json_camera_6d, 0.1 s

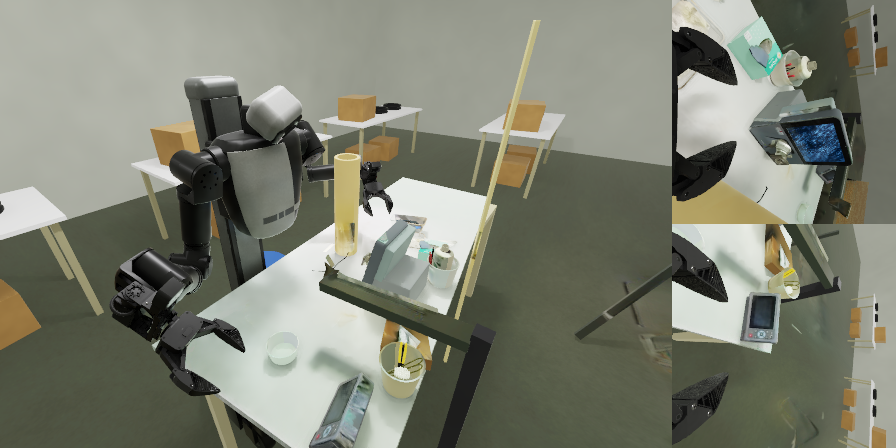R -211 312 639, 81 58 8, -26 47 -84, 92. L 203 -40 1361, 21 86 -46, -97 13 -20, 77. Camera 807, -1 -87 -48
{"right": {"position": [-0.211, 0.312, 0.639], "rotation": [0.531, -0.662, -0.529, -0.256, 0.470, -0.845], "gripper": 0.092}, "left": {"position": [0.203, -0.040, 1.361], "rotation": [0.113, -0.487, -0.866, -0.971, 0.132, -0.200], "gripper": 0.077}}

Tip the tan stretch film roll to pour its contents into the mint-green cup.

{"right": {"position": [-0.211, 0.312, 0.639], "rotation": [0.531, -0.662, -0.529, -0.256, 0.470, -0.845], "gripper": 0.092}, "left": {"position": [0.195, -0.036, 1.375], "rotation": [0.100, -0.486, -0.868, -0.980, 0.101, -0.169], "gripper": 0.076}}
